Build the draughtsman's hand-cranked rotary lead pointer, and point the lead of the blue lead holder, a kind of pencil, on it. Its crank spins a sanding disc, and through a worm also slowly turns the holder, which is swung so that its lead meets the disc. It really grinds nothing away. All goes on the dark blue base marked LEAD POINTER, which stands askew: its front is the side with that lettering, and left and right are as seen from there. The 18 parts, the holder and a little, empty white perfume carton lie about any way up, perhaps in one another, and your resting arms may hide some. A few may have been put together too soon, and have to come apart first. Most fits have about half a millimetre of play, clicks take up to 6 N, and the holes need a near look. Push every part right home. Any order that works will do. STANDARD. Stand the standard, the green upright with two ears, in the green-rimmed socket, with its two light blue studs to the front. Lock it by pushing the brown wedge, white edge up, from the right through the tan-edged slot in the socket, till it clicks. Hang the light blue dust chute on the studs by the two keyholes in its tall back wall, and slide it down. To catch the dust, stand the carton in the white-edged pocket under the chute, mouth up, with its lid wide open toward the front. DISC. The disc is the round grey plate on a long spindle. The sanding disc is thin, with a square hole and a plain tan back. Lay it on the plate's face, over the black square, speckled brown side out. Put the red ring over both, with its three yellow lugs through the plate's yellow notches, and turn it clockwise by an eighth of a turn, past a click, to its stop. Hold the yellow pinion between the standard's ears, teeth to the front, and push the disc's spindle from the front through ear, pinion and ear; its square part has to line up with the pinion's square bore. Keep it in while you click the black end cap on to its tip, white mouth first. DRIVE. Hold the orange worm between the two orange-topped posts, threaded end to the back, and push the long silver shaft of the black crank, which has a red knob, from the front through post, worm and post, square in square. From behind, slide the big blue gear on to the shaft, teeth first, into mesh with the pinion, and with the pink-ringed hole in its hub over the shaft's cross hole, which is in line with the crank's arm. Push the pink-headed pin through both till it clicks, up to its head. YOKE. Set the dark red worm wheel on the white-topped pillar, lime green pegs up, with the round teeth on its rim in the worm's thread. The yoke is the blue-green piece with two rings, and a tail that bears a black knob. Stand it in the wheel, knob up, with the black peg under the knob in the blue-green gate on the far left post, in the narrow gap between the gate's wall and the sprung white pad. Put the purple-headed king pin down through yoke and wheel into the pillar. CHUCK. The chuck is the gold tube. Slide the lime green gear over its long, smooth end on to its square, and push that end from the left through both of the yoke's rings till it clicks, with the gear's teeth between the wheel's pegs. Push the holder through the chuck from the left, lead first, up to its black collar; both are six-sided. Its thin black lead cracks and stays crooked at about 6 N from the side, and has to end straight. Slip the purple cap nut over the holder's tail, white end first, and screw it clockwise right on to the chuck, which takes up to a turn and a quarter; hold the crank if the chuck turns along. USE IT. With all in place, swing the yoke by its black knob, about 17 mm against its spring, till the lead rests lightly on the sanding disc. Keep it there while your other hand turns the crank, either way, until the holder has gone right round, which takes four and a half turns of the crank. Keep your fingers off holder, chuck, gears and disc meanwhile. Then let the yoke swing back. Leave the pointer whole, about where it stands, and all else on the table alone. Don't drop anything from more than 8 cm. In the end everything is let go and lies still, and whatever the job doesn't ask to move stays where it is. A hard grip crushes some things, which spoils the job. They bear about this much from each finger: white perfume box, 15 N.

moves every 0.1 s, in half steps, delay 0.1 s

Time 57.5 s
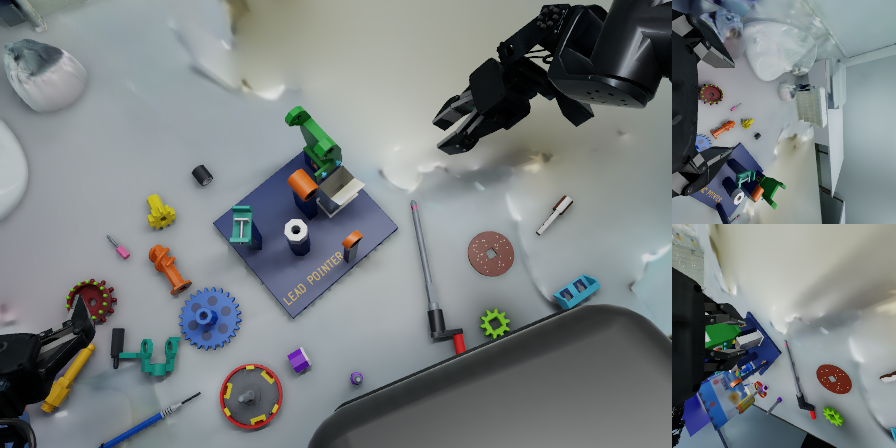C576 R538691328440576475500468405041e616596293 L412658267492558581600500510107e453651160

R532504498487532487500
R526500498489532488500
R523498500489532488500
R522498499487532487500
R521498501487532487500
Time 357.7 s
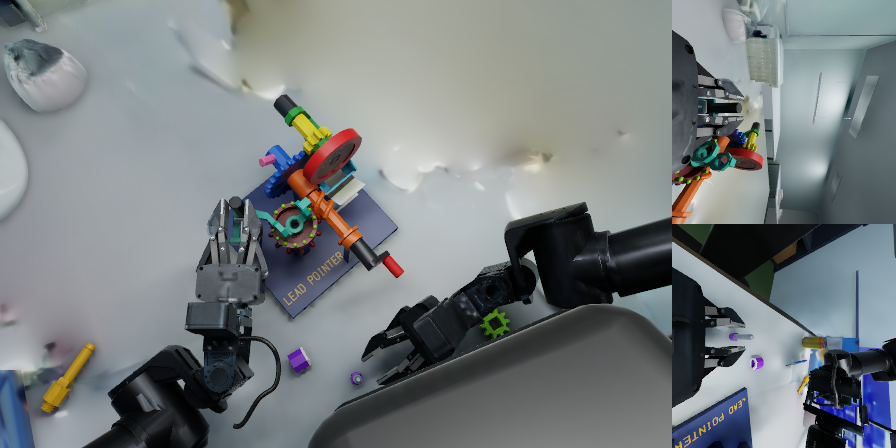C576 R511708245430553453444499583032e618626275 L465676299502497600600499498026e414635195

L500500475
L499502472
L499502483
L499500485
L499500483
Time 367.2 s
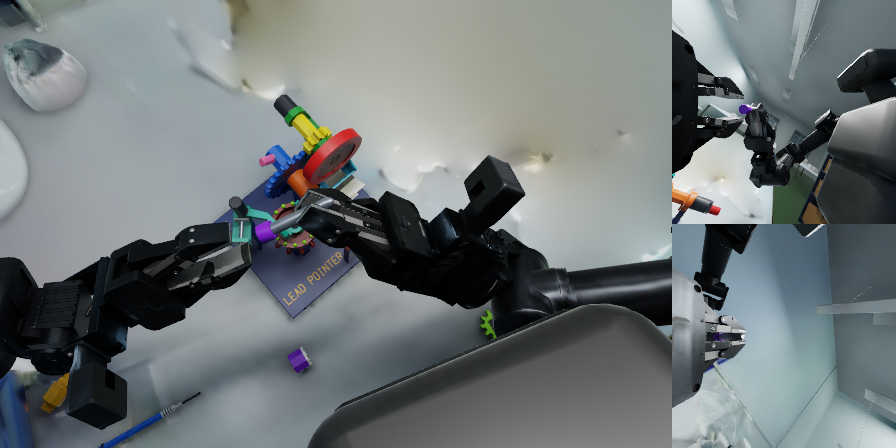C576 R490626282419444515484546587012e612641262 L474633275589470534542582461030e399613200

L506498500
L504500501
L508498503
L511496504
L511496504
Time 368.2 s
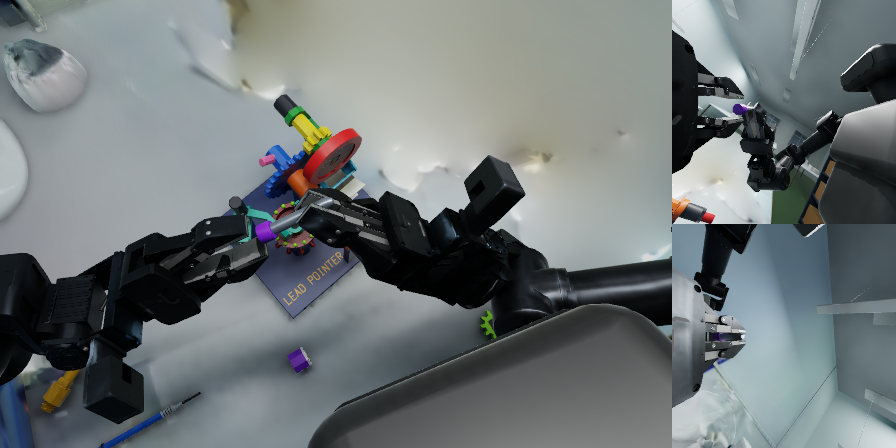C576 R490626282419444515484546587012e612641262 L478632277589470535542582461030e400613200

L512496502
L512496502
L510498501
L504498499
L502500501
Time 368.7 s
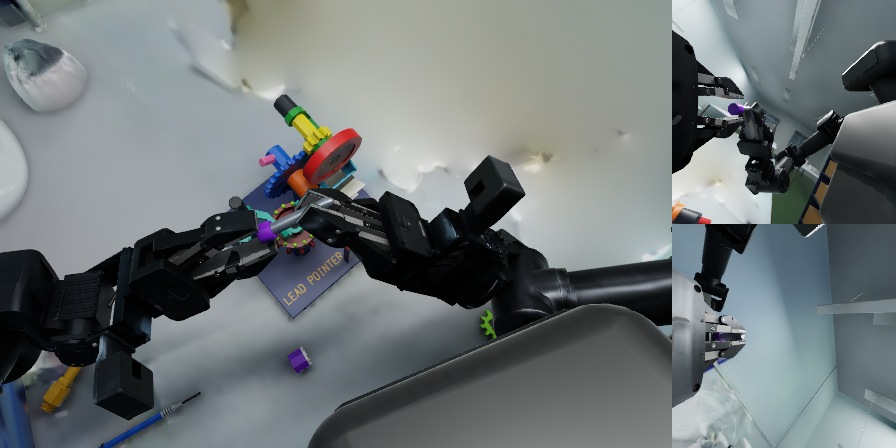C576 R490626282419444515484546587012e612641262 L480631277589470535542582461030e400613201

hold
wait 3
L500500500498500499470
L500500500498500499470
L498500499501500498481
L498498499500500500482
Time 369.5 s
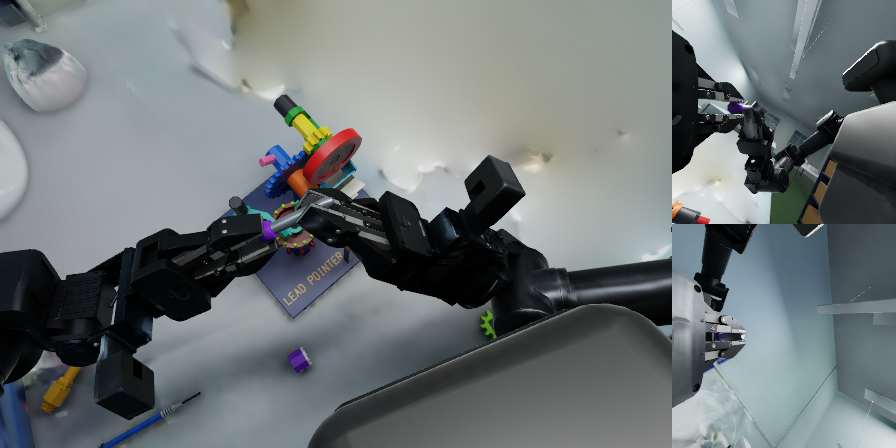C576 R490626282419444515484546587012e612641262 L481631277589470534542582460019e400613201

L499498502500500500482
hold
hold
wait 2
R500500500500500500514
R500500500500500500510
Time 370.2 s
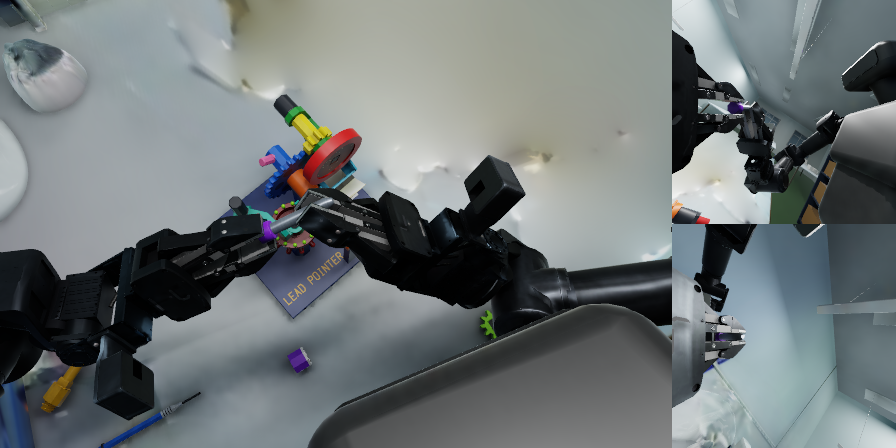C576 R490626282419444515484546587013e612641262 L481631277589470534542581460019e400613201

R500500500500500500508
hold
R514510496
R525518494
R525522494
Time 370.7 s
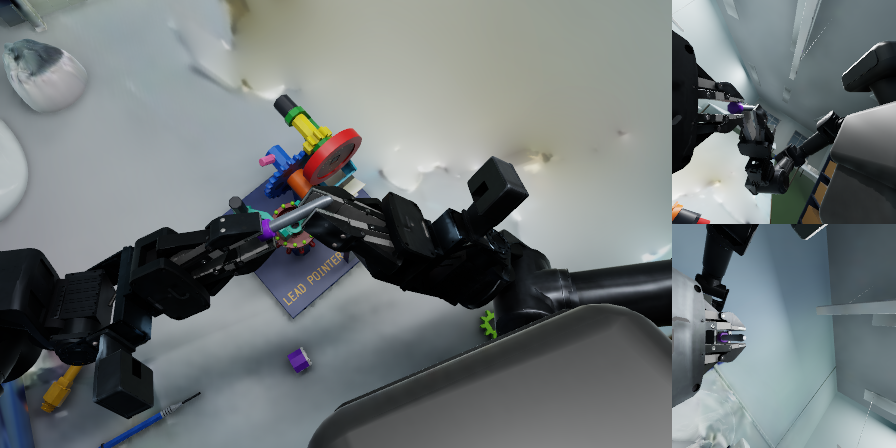C576 R491627282419443515484546587021e613640261 L480631278589470534542582461019e400613201

R514512496
R511510498
R513510498
R513512498
R511508498
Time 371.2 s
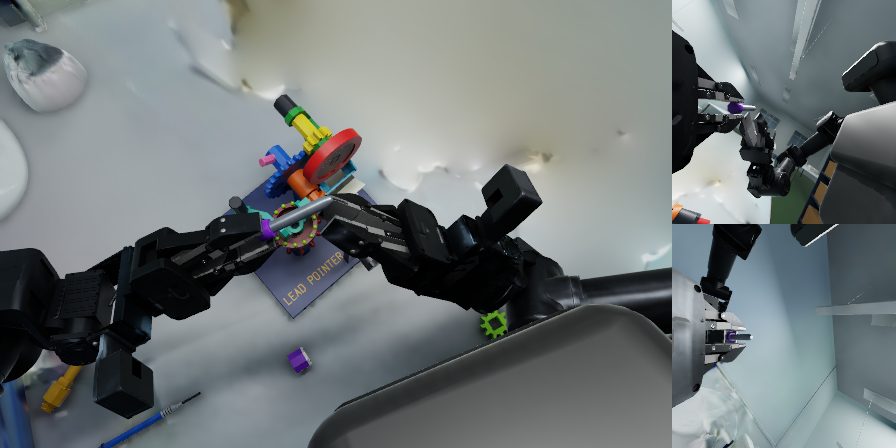C576 R495630281419444515484546587021e615639260 L480631278589470534542582461019e400613201

R510506497
R510508497
R510508497
R510508497
R505504498
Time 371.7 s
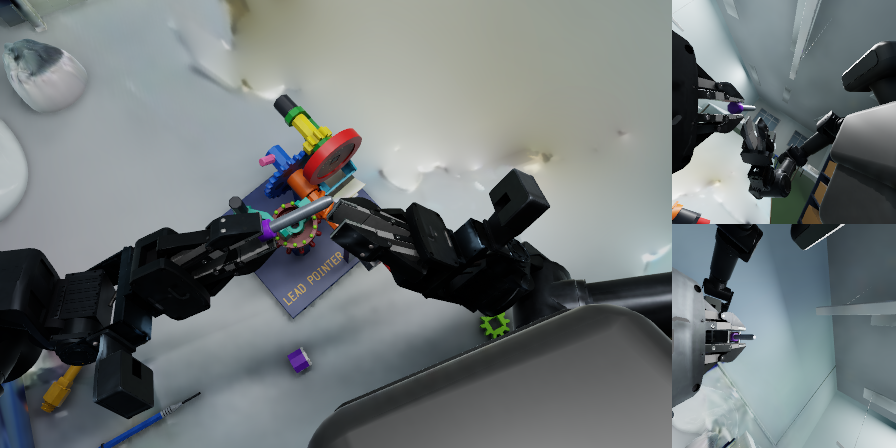C576 R498632280419444515484546587021e617639259 L480631278589470534542582461019e400613201

hold
hold
hold
R505506504493502496540 L501502503502504505490
R510512508488506492540 L501504504506508513490
R517520512480510485536 L499510510514512522490
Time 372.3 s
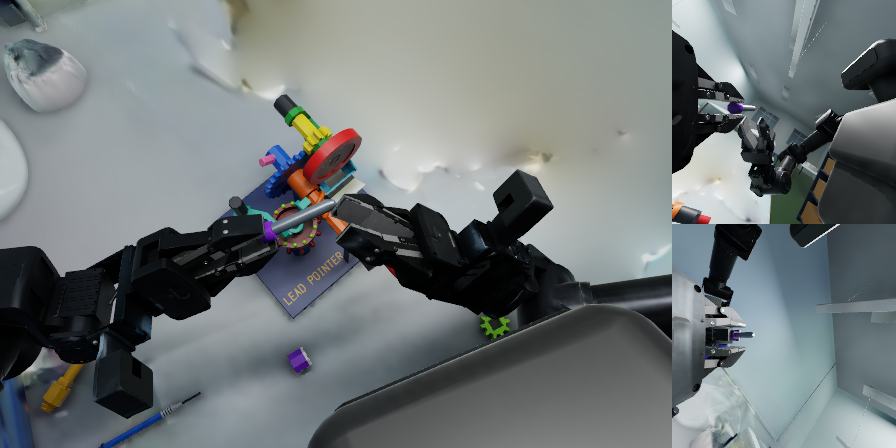C576 R499633281418446518487549586042e618638259 L481632277591472532539583460019e400613202

R520524515473512480517 L500514513516516527490
R522526516471512480507 L500510519516516529490
R523526514470510481500 L499510516518516529490
R523526514469510481500 L499510515518516529490
R525526513469512479500 L499510516518516527490
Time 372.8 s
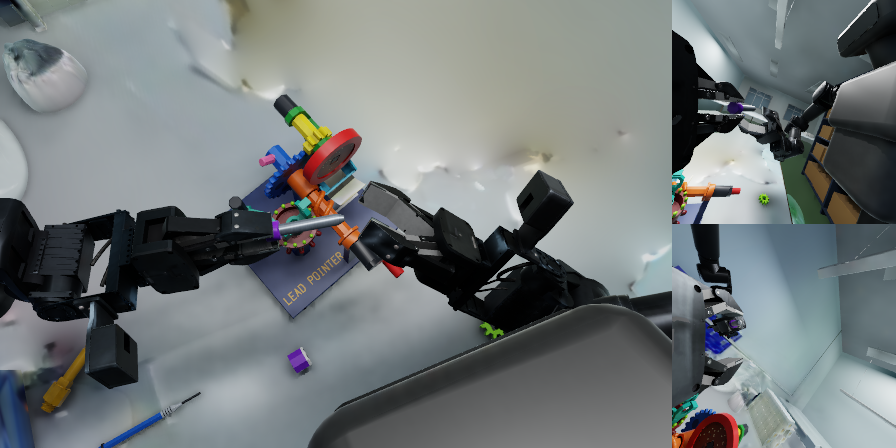C576 R504640286414468539506569572068e626631257 L482636279599493515511594468019e401610211

R527528509471512480500 L499510516518516527490
R525530506471512480500 L501510517518516529490
R527532503471512480500 L501508517518516529490
R527532501471510480500e523474487 L501508515516516527490
R528536499471510480500e522476486 L499510515516516527490
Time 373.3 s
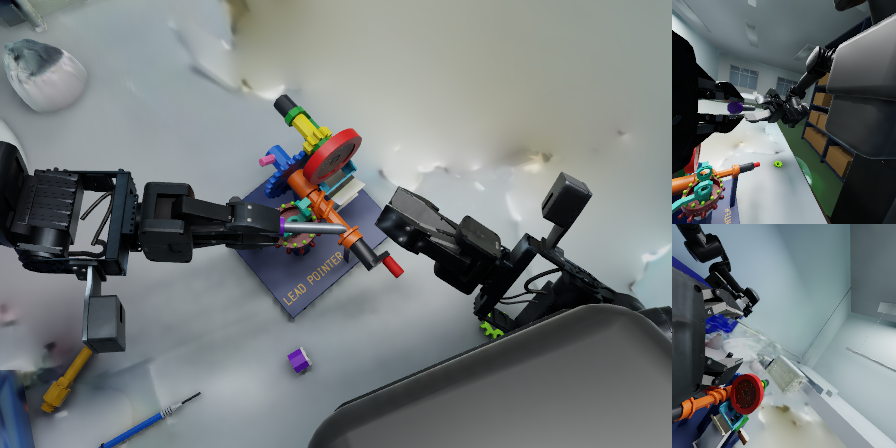C576 R511649289416500555530583546068e633623256 L482641281598521498479596484019e403605221

R530536498471514480500 L499510515518518527490
R532538494471512480500 L501508515518518527490e510460539
R530538493472512482500 L503506516516516527490e509454537
R530540491473512480500 L502510513518516529490
R531542489471512480500 L502512513518518529490
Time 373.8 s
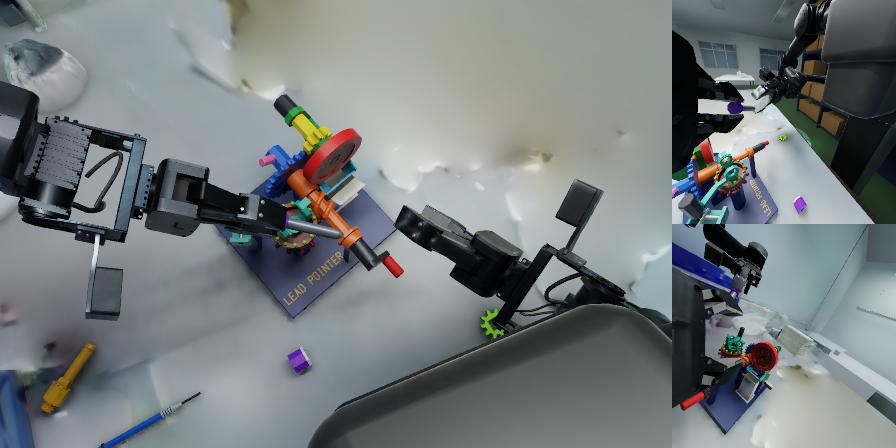C576 R519658289425527561548585522068e637618255 L482645284589543489456590501019e406599230

R534542488471512480500 L502512511516518529490
R532542486470512481500 L502510511516518529490
R533544484470512481500 L502512511516518529490e515456530
R533544484473512480500 L504512512516518529490e517450531
R533544484473512480500 L501512511518518529490
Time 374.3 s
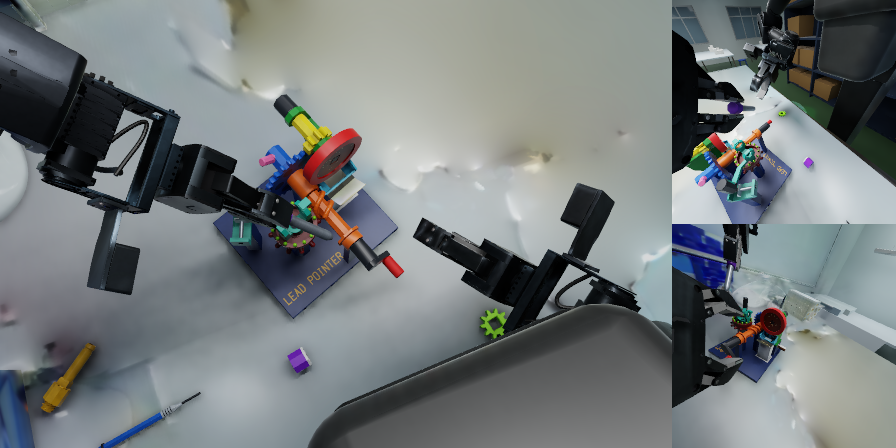C576 R528671286440557557565576493068e638615255 L482650286572567483436574521019e410591238

R533544484472514482500 L501512511518518529490
R534546482472514482500 L502512511516518529490
R535548478472512482500 L504512512516520529490
R536548476472512482500 L503512510516518527490e525454525
R535550478473514480500 L504512508516518527490e526450524
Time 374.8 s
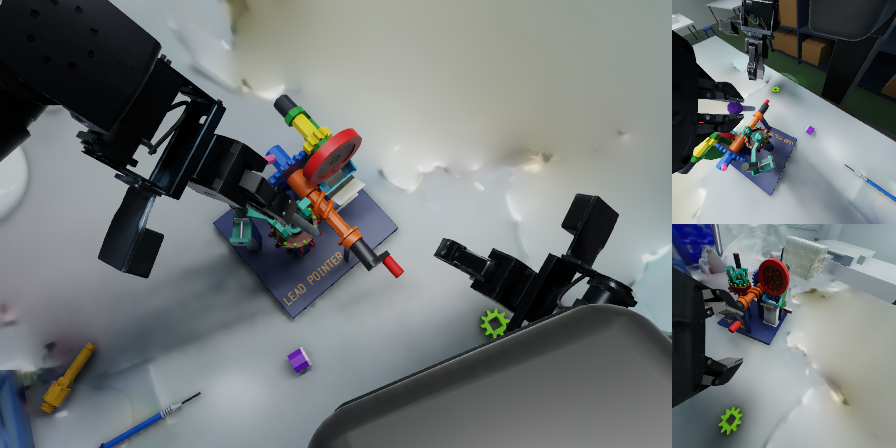C576 R540686279462582542576554464068e638616254 L483654289547587485424549544019e416583245

R518528489485508489500e496514488 L498506506509512518490
R517528489486508491500e498512487 L502506507509510518490
R531546472477510486500 L499512510513512523490
R522538478482508490500 L504506506509512516490
R524536481485508489500 L502506507509512516490e523470514
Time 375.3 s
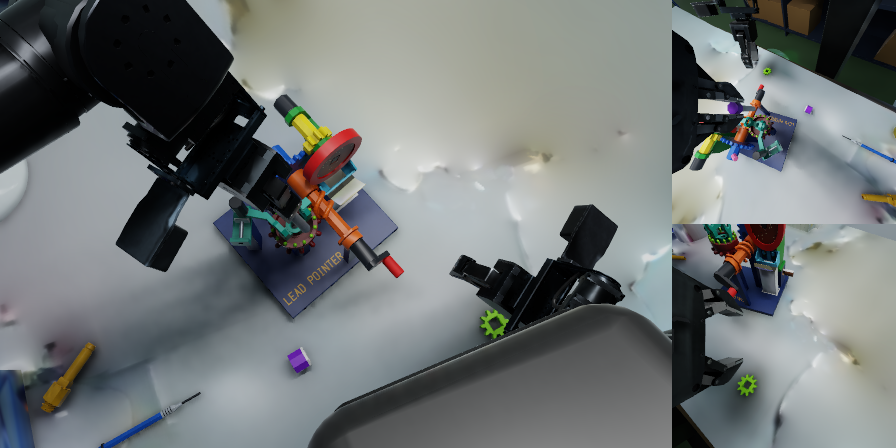C576 R546695274474592531578539450068e637619253 L483657291530595489422531555019e421576249

R531546472480510485500 L499510508512514521490e528466516
R525540477483508488500 L500508506511512518490
R525540477483508488500 L500510506511510518490
R527542476481510487500 L499512508511512518490
R524538479483510488500 L504510506509512518490
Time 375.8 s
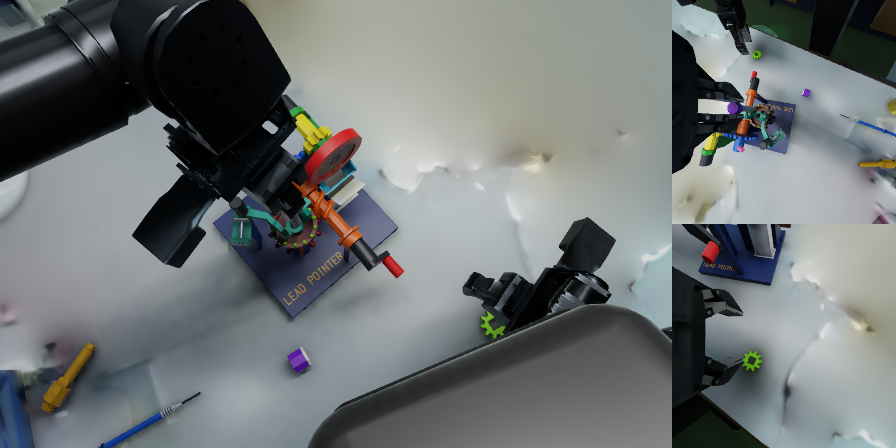C576 R554706267488598516577519440068e636622252 L482660293513599496425513565019e426571252

R511520491491506495500 L503504503505506510490
R508516494495504496500 L503510503502504505490
R511518493494504494500 L501518504504504506490
R510520489491504495500 L501520503504504506490
R507516492493504496500 L502516501502504505490
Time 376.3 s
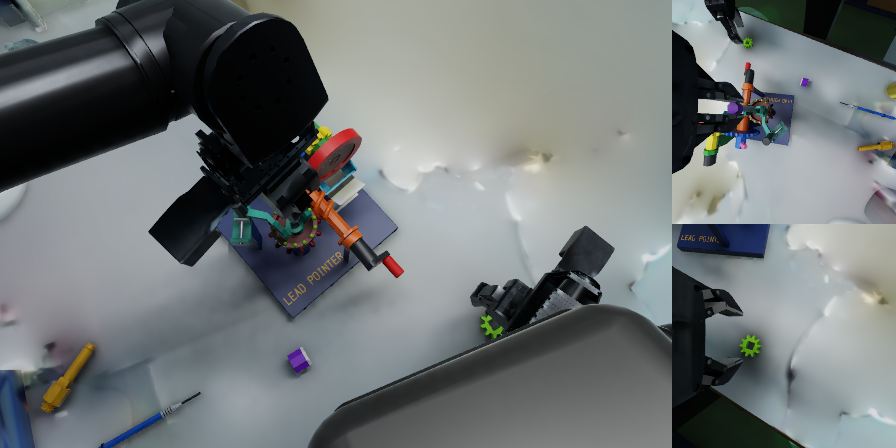C576 R558712264496600507575508434068e635624251 L482663294504600500428503570019e430571255

R506512496495502496500 L502512501
R503510497 L502510501501502503490
R503508499496502499500 L499508502
R501506496 L501508503501500503490
R501506498496502499500 L501508503503500503490
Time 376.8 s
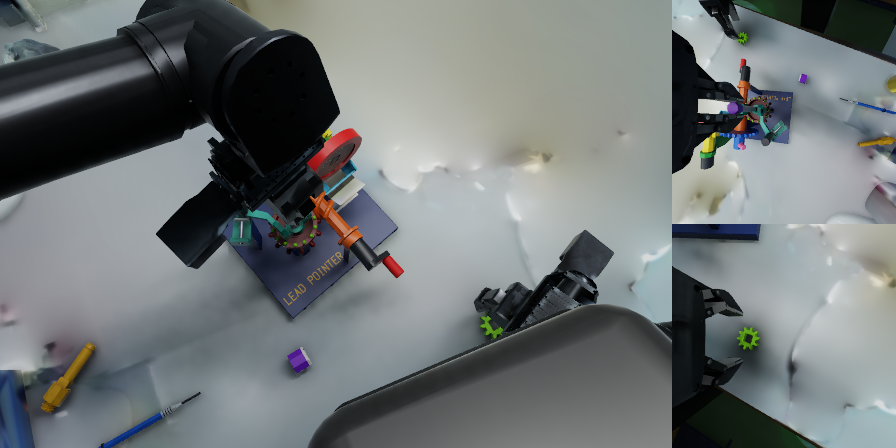C576 R560715262499600503574503432068e634625251 L482666294501600501430500571019e432572256

R501508496 L501508503
R500506500499500497500e497508490 L502506501502502501490
L502504501
R496500499
hold
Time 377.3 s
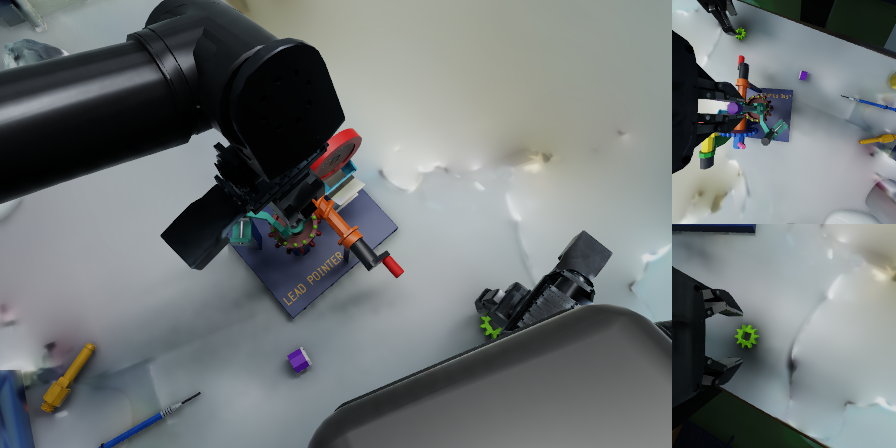C576 R561717261501600501573500432068e634626250 L483667294499600503430498572019e433572256

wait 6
L500502500497500501490
hold
L497506501
L498510499
L498512499
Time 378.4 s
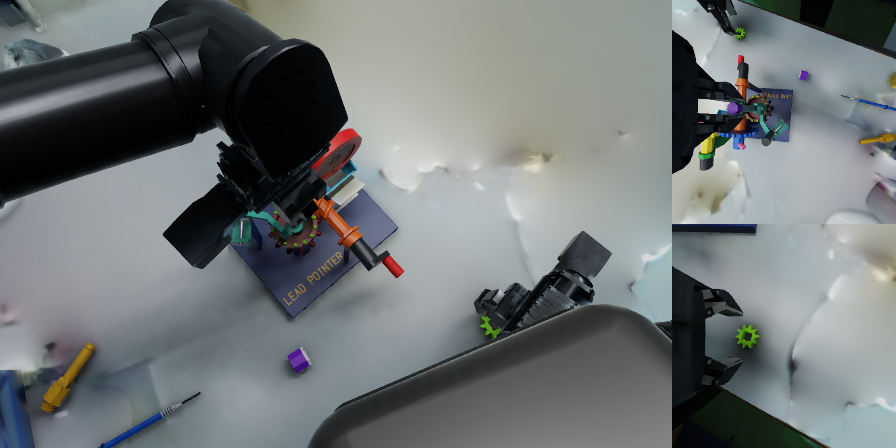C576 R561717261500600501573500432068e634626250 L483668294499600502431498572019e433573257

L499508502
L500508500
L500510500
L500512500
L500508500
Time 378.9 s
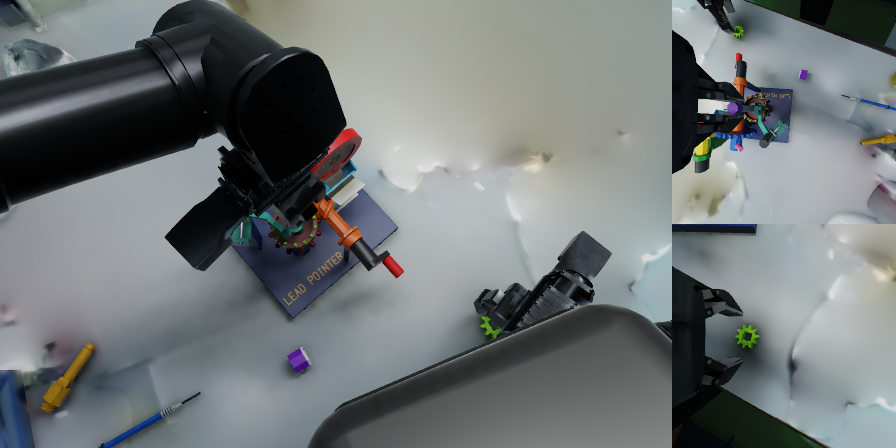C576 R561717261500600501573500432068e634626250 L483670294499600502430498572019e433574257

L500508500
L500510500
L500514500e501520503
L500508500e501518503
L500508500
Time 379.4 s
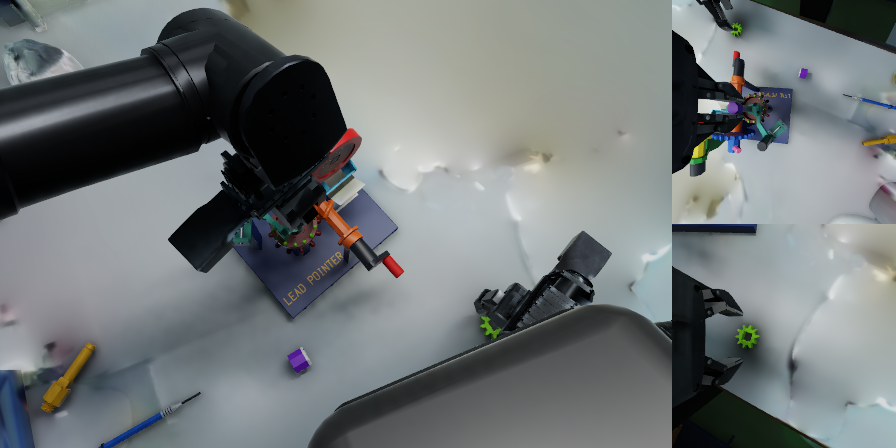C576 R561717261500600501573500432068e634626250 L483672294499600502431498572019e433576257

L499510502
L499512502
L499508502
L500508500
L500510500
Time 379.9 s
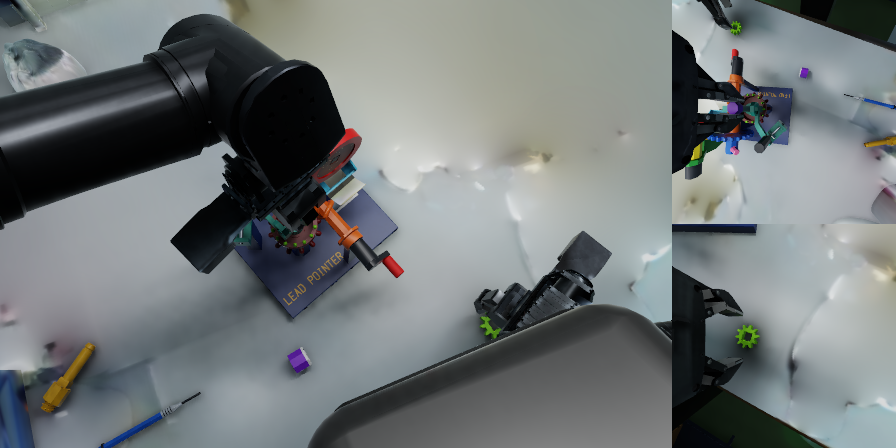C576 R561717261500600501573500432068e634626250 L483674294499600502430498572019e433579257

L500512500
L500508500
L500510500
L499512502
L500512500
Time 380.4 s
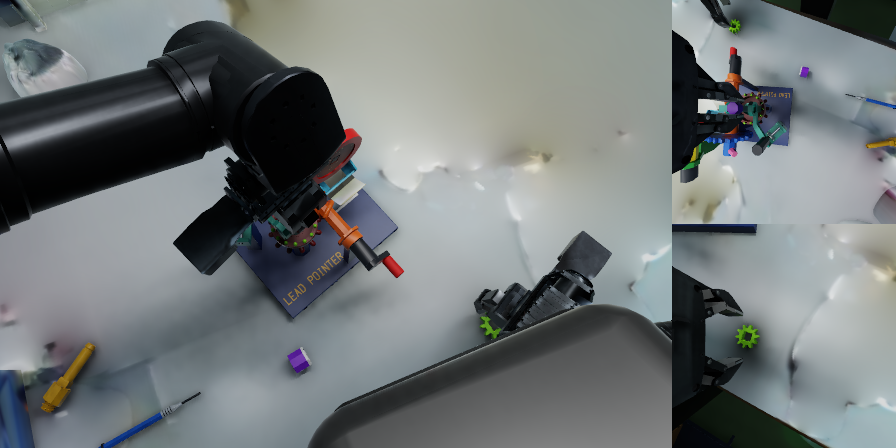C576 R561717261500600501573500432068e634626250 L483676294499600502430498572019e433580258

L500508500
L500508500e500516500
L499512502e500520500
L500512500
L497508501
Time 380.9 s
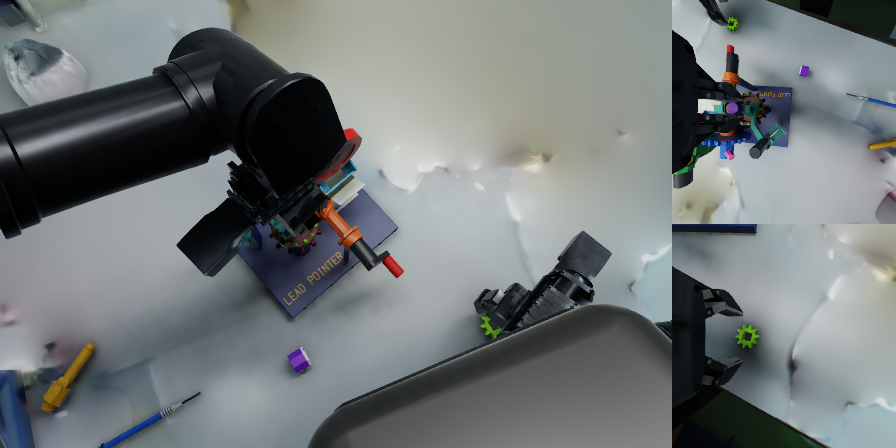C576 R561717261500600501573500432068e634626250 L483679294499600502431498572019e433583258

L497508501
L497510501
L499512502
L499508502
L499508502
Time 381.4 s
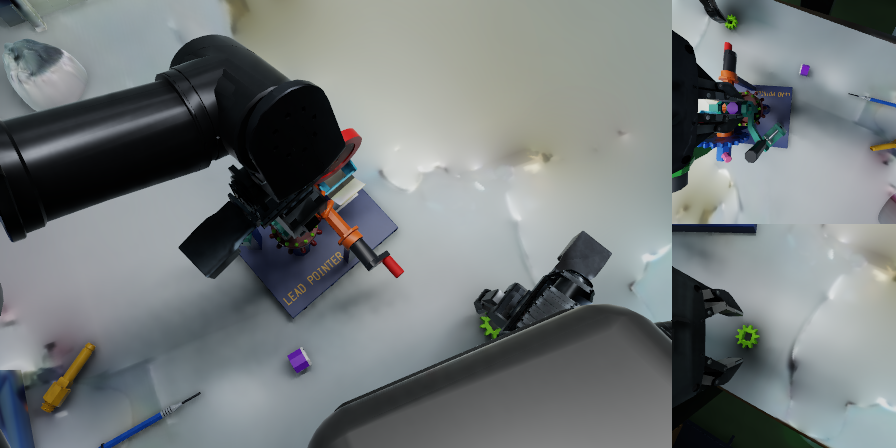C576 R561717261500600501573500432068e634626250 L483681294499600502430498572019e433585258

L499510502
L499514502
L499510502
L499508502
L499510504
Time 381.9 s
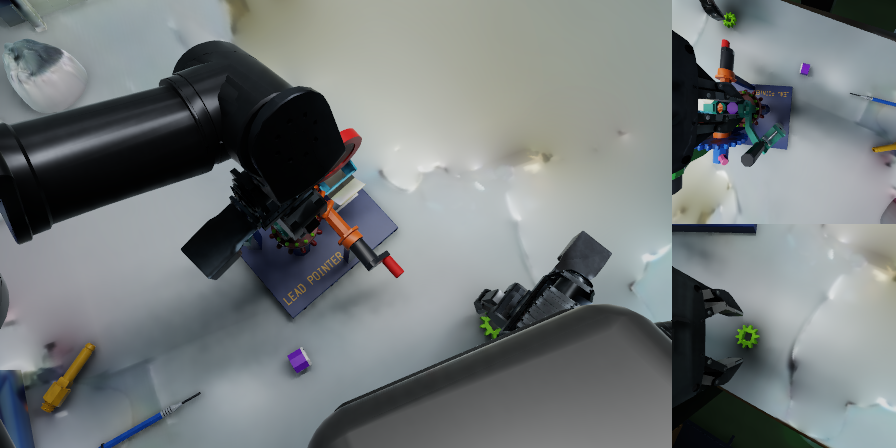C576 R561717261500600501573500432068e634626250 L483683294499600502431498572019e433586258

L499514504
L499510502e502518501
L500500500
hold
hold
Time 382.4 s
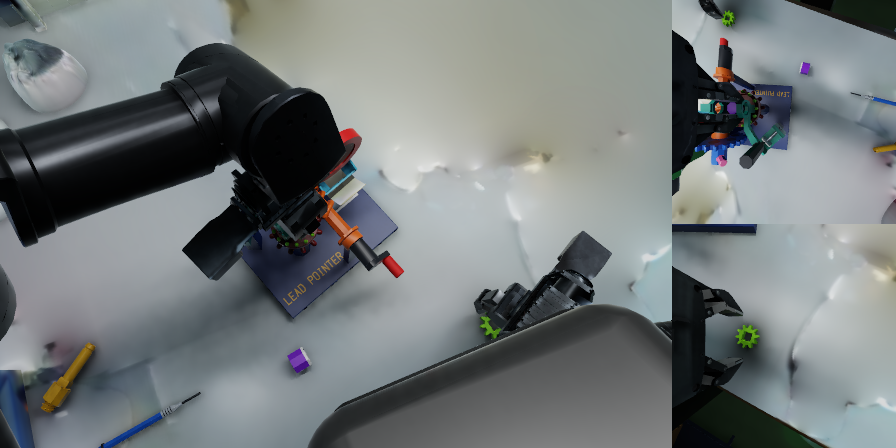C576 R561717261500600501573500432068e634626250 L483684294499600502431498572019e433588258

hold
L499502502
L497504501498500499490
L497508501
L499508502
L500506500
L498504499
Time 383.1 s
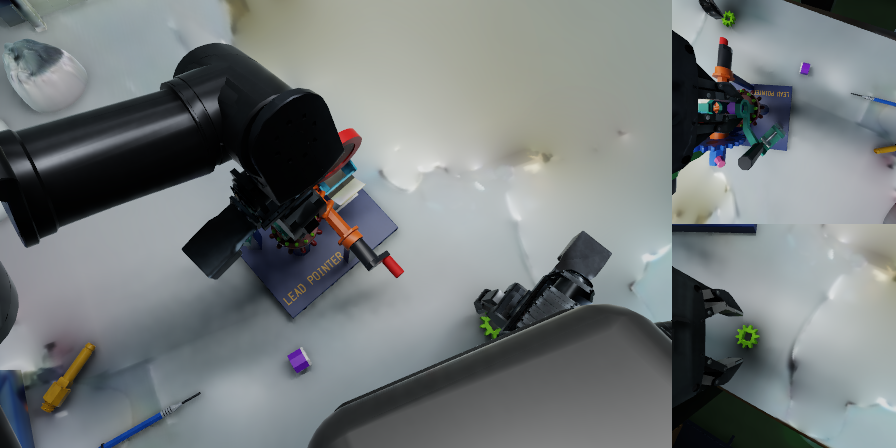C576 R561717261500600501573500432068e634626250 L483685294500600501430499572019e433588258

L498504499
L500504500
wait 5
L500502500500500500514
L500500500500500500507
hold
hold
L500482500
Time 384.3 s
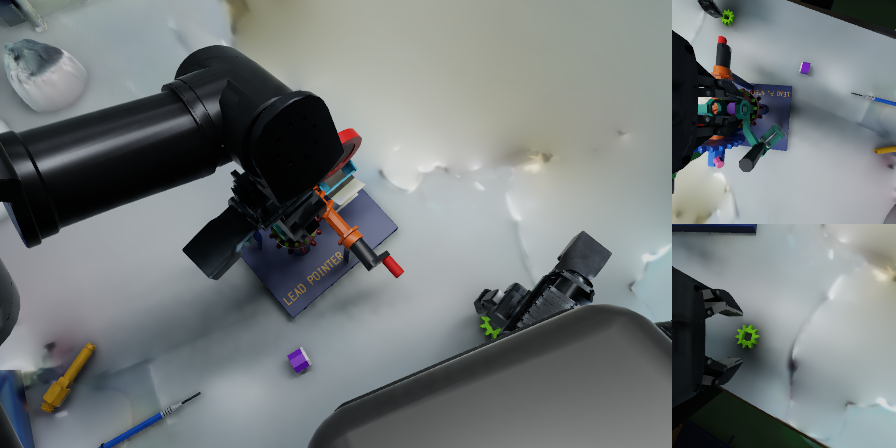C576 R561717261500600501573500432068e634626250 L483685294499600501430499572025e433588258

L500464500
L499454504
L499454504
L499456504
L499456502
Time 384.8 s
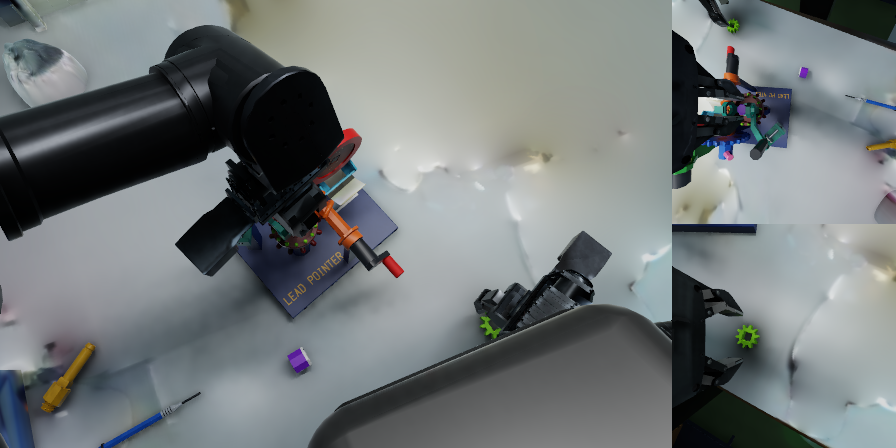C576 R561717261500600501573500432068e634626250 L483677293499600500430499572025e433584257

L499472502
L499488504
hold
hold
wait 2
L497496497498496495524
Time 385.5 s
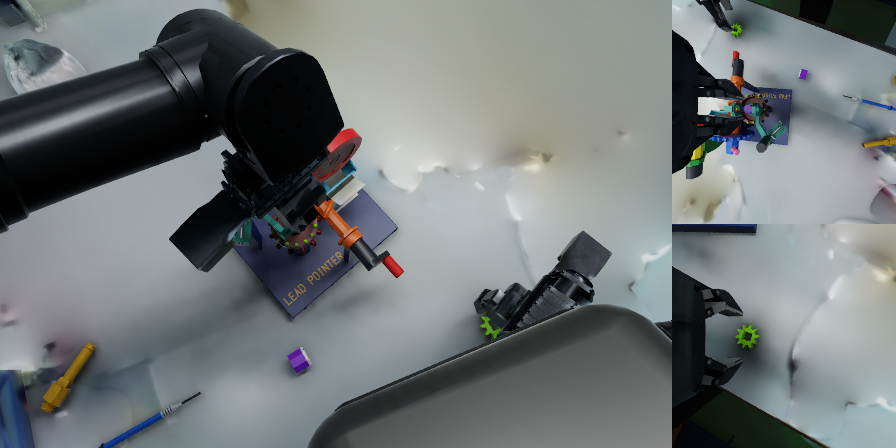C576 R561717261500600501573500432068e634626250 L483673294499600501430499572025e432581257

L494496494496490488524
L489492490494480481516
L488490485493474477500
L484490484494470475500
L487490483492470474500
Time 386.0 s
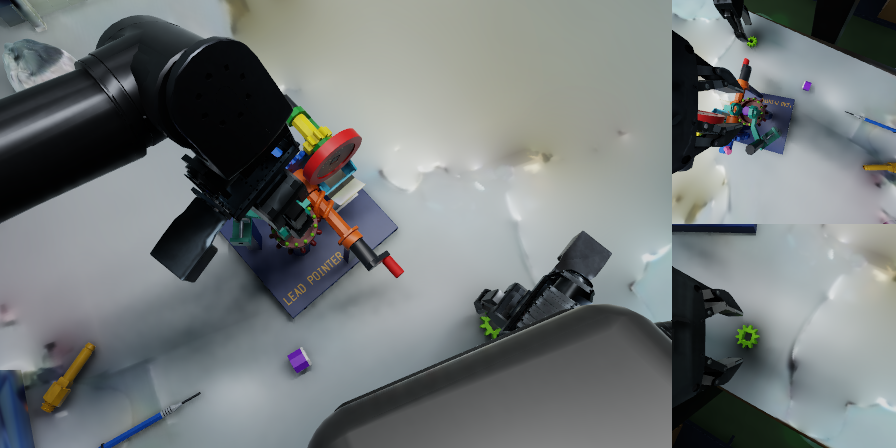C576 R561717261500600501573500432068e634626250 L481671292514599497421513560048e423582251

L484490484493470477500
L486488485494470479500
L482490483493470478500
L484492484493470478500
L482494483494468479500
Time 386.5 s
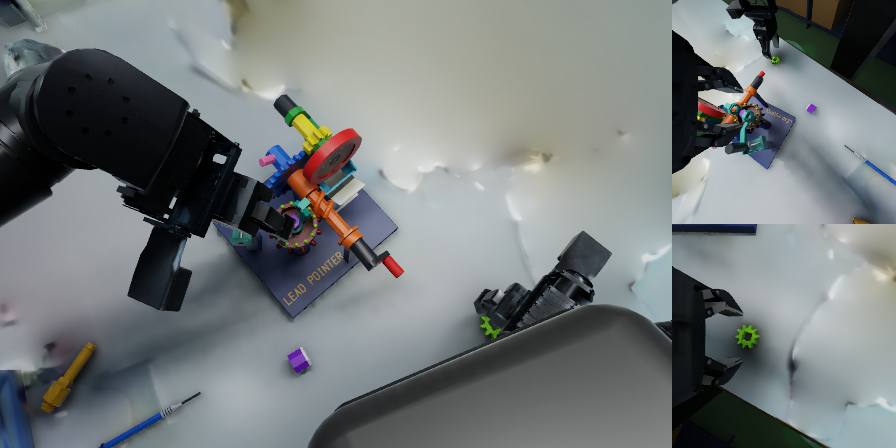C576 R561717261500600501573500432068e634626250 L477668288535594498413533536048e410585239

L481494483496468482500
L479496482494466481500
L481498483494466481500
L477502480493466483500
L476504477493466485500
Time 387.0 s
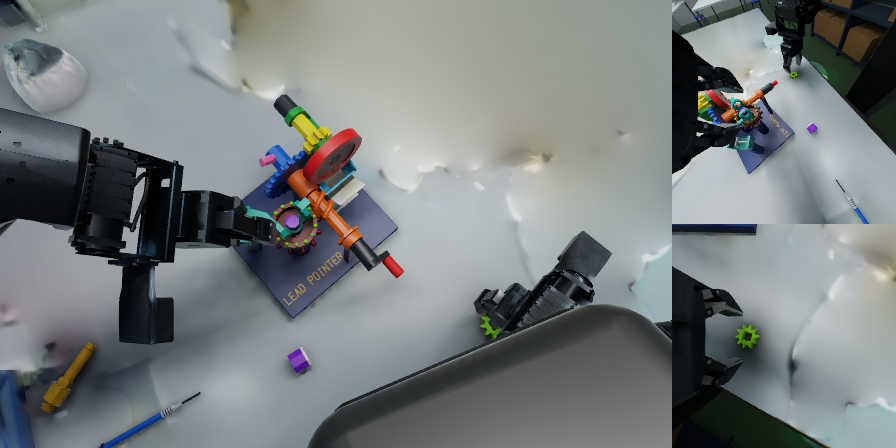C576 R561717261500600501573500432068e634626250 L472666284550586507414550507048e401589223

L474506478494466485500
L474508476494466485500
L475508475492464487500
L475510475492464487500
L472512476492464487500
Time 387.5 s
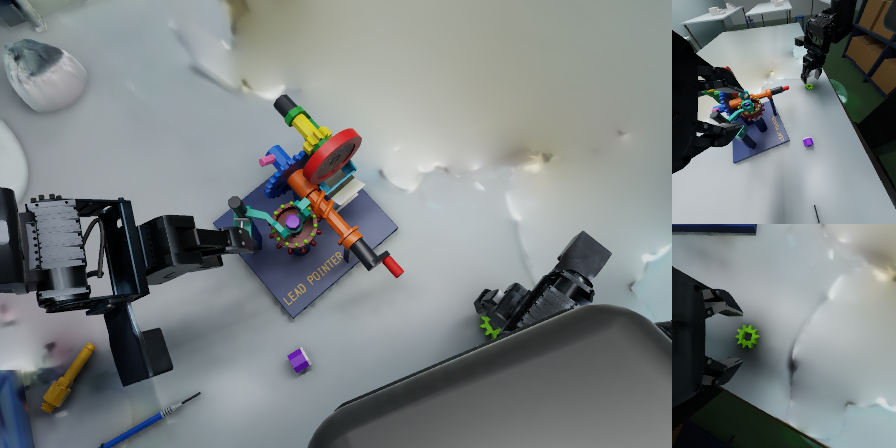C576 R561717261500600501573500432068e634626250 L466666280557580521423560478048e395591206

L471514473492464487500
L471514473491464489500
L471514473491464490500
L475514475492468493500
L478514478492472493500
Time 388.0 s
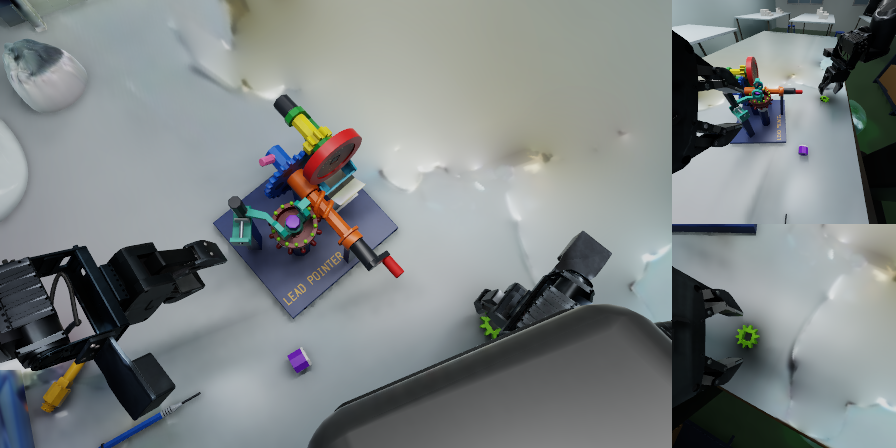C576 R561717261500600501573500432068e634626250 L458669275555576535441565452048e393592190

L483512482494478494500
L491508489497488497500
L493506489496490499500
L492506491495490496500
L491508489495490496500
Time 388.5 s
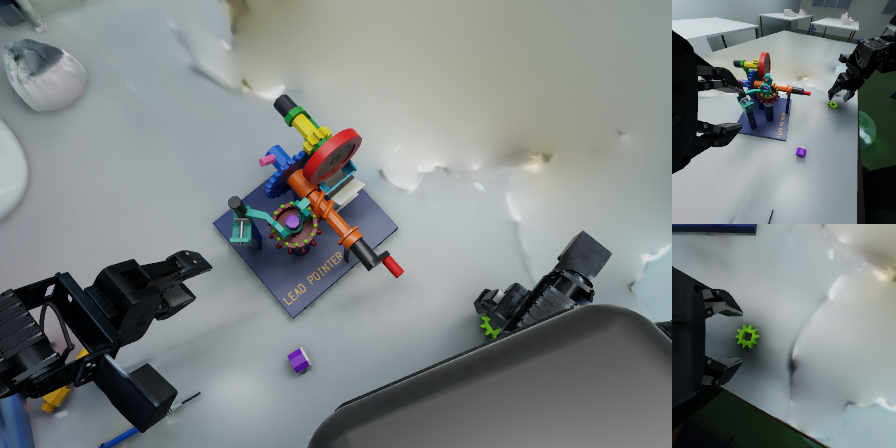C576 R561717261500600501573500432068e634626250 L454670272552575540452565441048e394591182

L491508490496490499500
L492506491496490499500
L493506489496490499500
L492508491496490499500
L498506493498494499500
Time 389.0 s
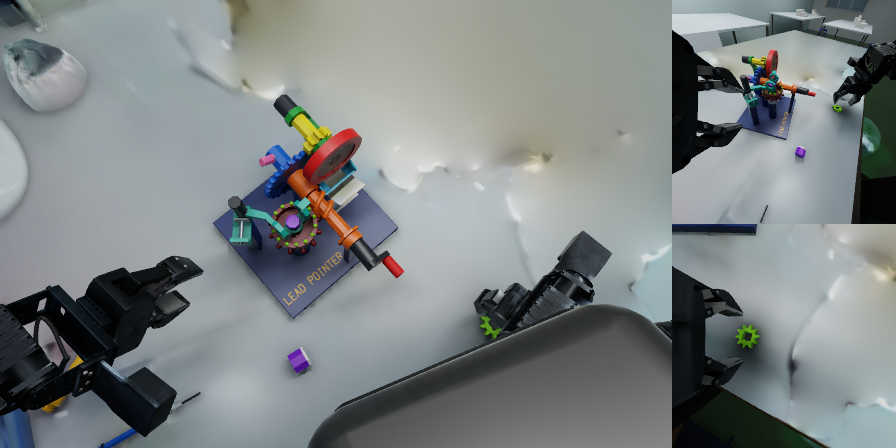C576 R561717261500600501573500432068e634626250 L451672271549576543459564435048e394591179

L502504494
L501502496
hold
hold
L487508489495484496500
L470516481491470495500
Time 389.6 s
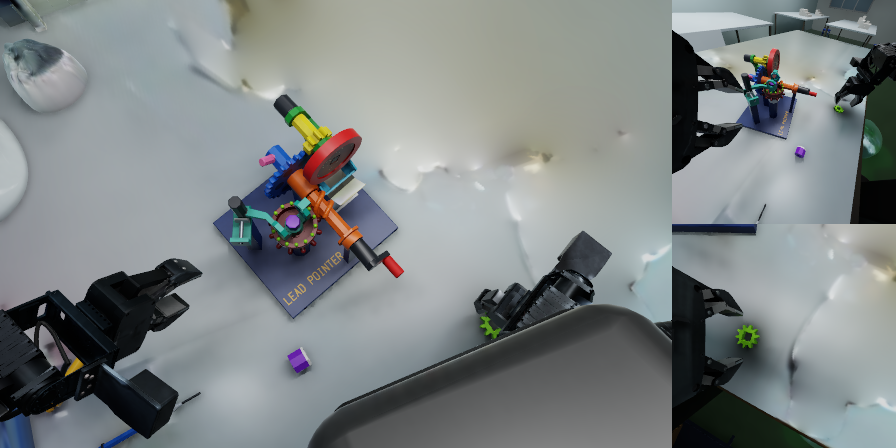C576 R561717261500600501573500432068e634626250 L451672270548576544462564433048e395591177

L465522473487464494500
L467520474487464494500
L467522474489464496500
L467522474488464498500
L467524472486466497500
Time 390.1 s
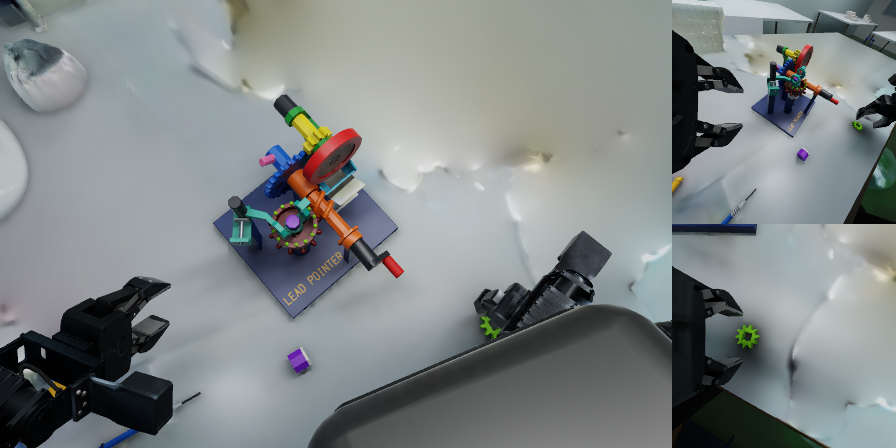C576 R561717261500600501573500432068e634626250 L440678265534579551491557418048e397589168

L465524473486466497500
L462526474486466497500
L462526474484466499500
L460528474484466499500
L463528473484466499500
